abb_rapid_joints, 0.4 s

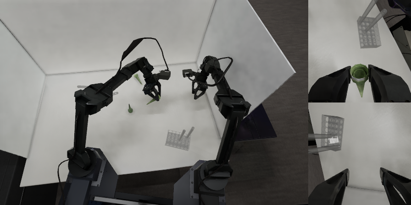R joints 3 33 -18 12 98 -86, 415 -225 179, -43 20 -88, 90 3 -43, 51. L joints -26 31 -16 -36 89 78, 356 -18 217, -44 -45 -78, -90 26 35, 26. Camera -107 -23 990, 48 3 -87, 9 -100 2
T_ROB_R: MoveAbsJ [3.5,33.4,-17.6,12.3,98.3,-86.3], vmax, fine, tool0;
T_ROB_R: g_MoveTo 50.8;
T_ROB_L: MoveAbsJ [-26.1,30.7,-16.2,-36.2,88.7,77.7], vmax, fine, tool0;
T_ROB_L: g_MoveTo 26.2;

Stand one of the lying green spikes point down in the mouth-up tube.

T_ROB_R: g_MoveTo 51.7;
T_ROB_L: MoveAbsJ [-36.5,27.1,-13.7,-55.1,83.9,87.6], vmax, fine, tool0;
T_ROB_L: g_MoveTo 0.0;
